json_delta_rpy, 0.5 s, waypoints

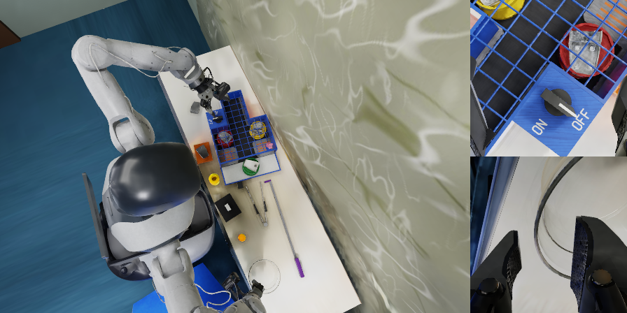R 233 -440 80, 18 11 -98, 85 49 21, 33. L 344 306 231, 40 -61 -68, -84 -55 0, 79. Camera 227 -186 1360, 9 23 -97, 94 -33 1

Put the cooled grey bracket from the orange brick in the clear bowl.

{"right": {"position": {"x": 42.7, "y": 182.6, "z": 50.8}, "rotation": {"roll": 23.1, "pitch": 21.4, "yaw": -8.1}, "grip": 0.50}, "left": {"position": {"x": -0.1, "y": 0.3, "z": -0.3}, "rotation": {"roll": 0.0, "pitch": 0.1, "yaw": 0.1}, "grip": 0.65}}
